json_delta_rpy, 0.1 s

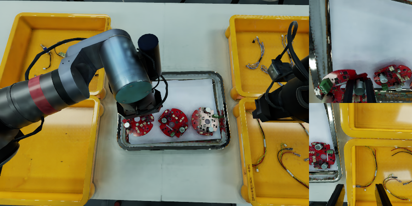R 238 -271 138, -1 0 -100, 4 -100 0, 47. L 257 52 67, -10 -9 -99, 24 -97 6, 15. Camera 125 11 589, 29 1 -96, 2 -100 -1

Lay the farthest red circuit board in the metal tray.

{"left": {"position": {"x": 0.4, "y": 1.1, "z": -11.0}, "grip": 0.00}}
